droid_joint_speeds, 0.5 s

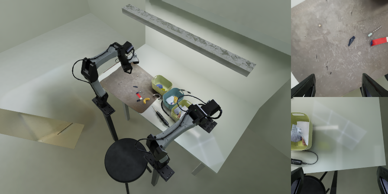R joints -12 77 99 -83 -6 -12, 279 -351 317, 49 0 -87, 2 -100 1, 98. L joints 5 83 80 -73 5 28, 294 322 198, 25 -6 -97, -39 -92 -5, 63. Camera -263 -464 1207, 39 41 -82, 73 -68 0

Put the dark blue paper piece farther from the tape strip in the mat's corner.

[0.00, 0.00, 0.00, 0.00, 0.00, 0.00, 0.00, -0.27, 0.54, -0.12, 0.27, -0.11, 0.54, 0.63]
